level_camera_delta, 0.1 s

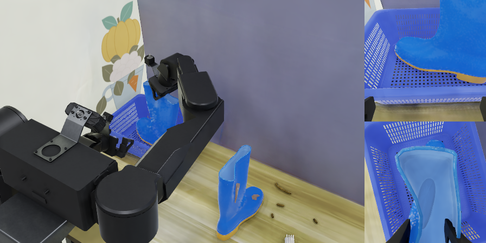R -77 871 1323, -28 89 35, 73 -3 68, 32. L -215 1001 1257, 52 37 77, 83 2 -56, 99. Camera 1128, 0 60 80, 100 0 0

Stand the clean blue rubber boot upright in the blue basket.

R499509499499501501538 L500500500
